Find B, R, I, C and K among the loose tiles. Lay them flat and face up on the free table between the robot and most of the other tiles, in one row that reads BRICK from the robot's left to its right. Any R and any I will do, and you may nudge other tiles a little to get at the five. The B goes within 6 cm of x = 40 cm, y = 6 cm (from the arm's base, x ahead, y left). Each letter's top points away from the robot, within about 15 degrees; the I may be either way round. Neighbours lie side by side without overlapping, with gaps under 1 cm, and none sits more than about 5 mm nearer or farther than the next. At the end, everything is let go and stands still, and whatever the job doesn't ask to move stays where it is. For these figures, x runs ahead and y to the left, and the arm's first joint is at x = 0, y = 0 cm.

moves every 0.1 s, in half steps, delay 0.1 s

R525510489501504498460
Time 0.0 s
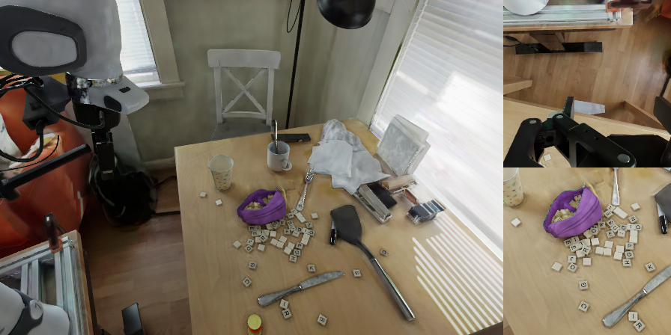C544 R421607353476597490454497589088e365506271

R548520478501510498460
R572530467502516496460
R587536459500518496460
R593538457500518496468
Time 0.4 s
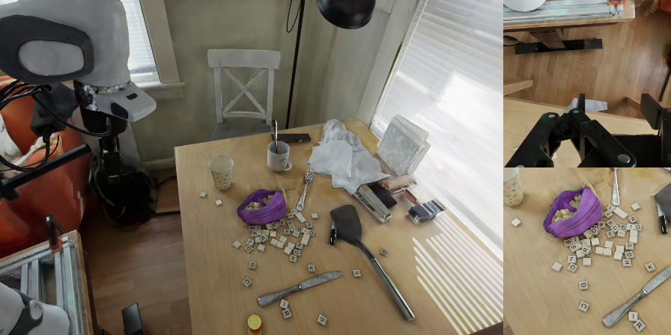C544 R426609351476597493459497591060e366505273

R571528467499512497479
R570528468500510496489
R575530467500512496500
R587532461501514494500
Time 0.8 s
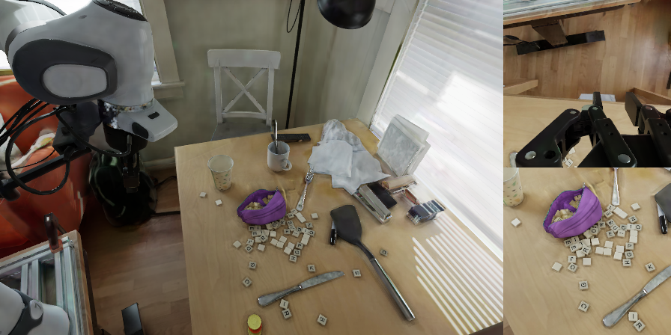C544 R437614347477597495468497595033e369504276

R571526467500510496500
R571528467500510496500
R575530467500512496500
R586534463500514496500
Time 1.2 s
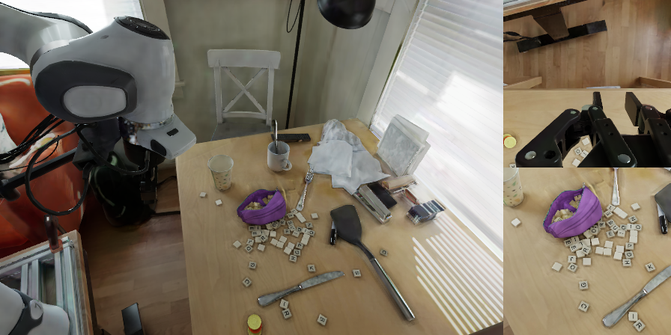C544 R446618342479598497475497597033e373503279

R570526468499510497500
R572526467499510497500
R581526469500510496500
R592530463498514495500
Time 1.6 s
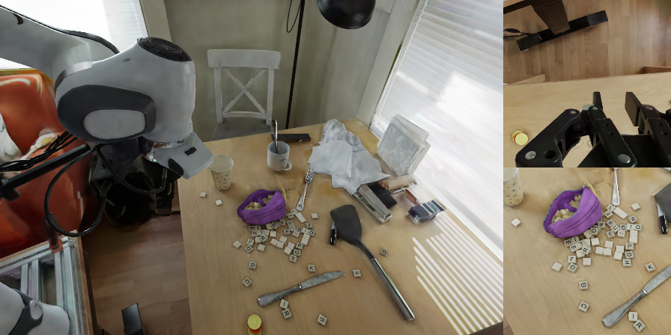C544 R456623337480598499483497598033e379502282

R575524471499510497500
R576526469499510497500
R582528470497512497500
R592532463498514495500
